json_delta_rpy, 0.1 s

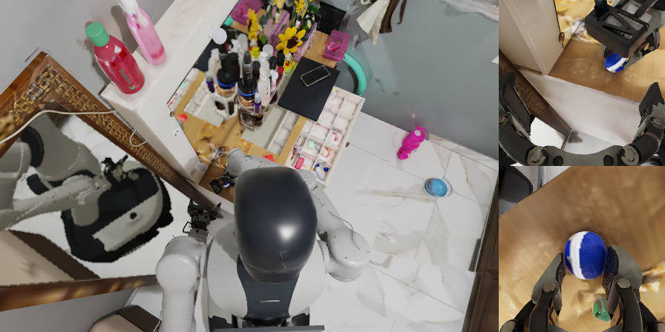R 359 143 128, -16 26 -95, 85 53 0, 43. L 253 239 224, 96 -15 -25, -15 -99 0, 121. Camera 29 34 1449, 30 0 -95, -3 -100 -1

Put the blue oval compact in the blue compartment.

{"right": {"position": {"x": -0.7, "y": -1.9, "z": 8.0}, "rotation": {"roll": -0.1, "pitch": 0.1, "yaw": 0.2}, "grip": 0.00}}
